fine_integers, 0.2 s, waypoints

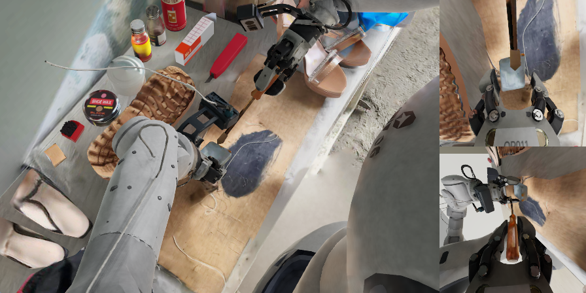R 365 -199 113, 12 89 -43, -6 -43 -90, 16. L 385 -52 18, -8 -48 -87, -99 14 1, 69. Camera 142 262 869, 26 -37 -89, -82 -57 0
36514,-19911,11274,-20164,1356,-774,1584,38455,-5247,1792,17782,-20485,4552,6937

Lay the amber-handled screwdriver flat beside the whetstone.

36706,-20013,11516,-20038,1302,-836,0,38697,-6298,5005,17697,-20431,4793,7044
